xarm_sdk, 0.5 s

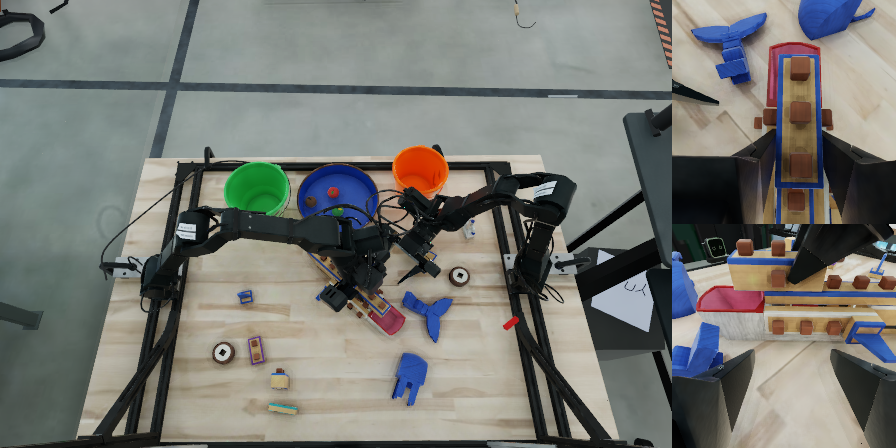R 27 -121 46, -64 64 -42, 70 71 3, 62. L -37 -50 84, -35 -36 -86, -72 69 0, 31. Camera -297 9 1021, 43 1 -90, -1 -100 -2
right.set_servo_cartesian([27.4, -121.4, 46.3, 176.1, -65.1, 139.2])
right.set_gripper_position(666)
left.set_servo_cartesian([-36.7, -50.4, 84.4, -180.0, -30.3, -133.7])
left.set_gripper_position(334)

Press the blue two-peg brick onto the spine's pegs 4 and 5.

right.set_servo_cartesian([27.2, -121.4, 46.2, 176.3, -65.1, 139.0])
left.set_servo_cartesian([-32.7, -45.9, 90.0, -180.0, -30.1, -133.7])
left.set_gripper_position(525)
